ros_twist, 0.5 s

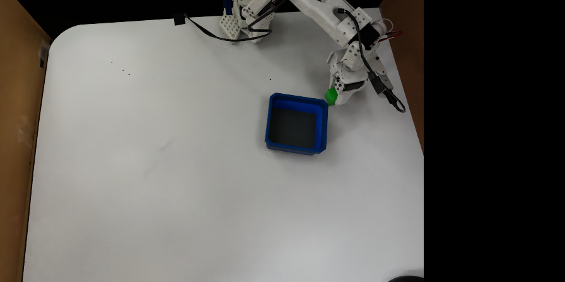R 192 158 49, 4 4 -100, -99 -16 -5, 23. Camera 486 -99 625, -35 2 -94, 5 100 0

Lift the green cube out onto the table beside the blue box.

twist: {linear: {x: -0.004, y: 0.000, z: -0.040}, angular: {x: -0.06, y: 0.08, z: 0.01}}
gripper: {position: 0.038}
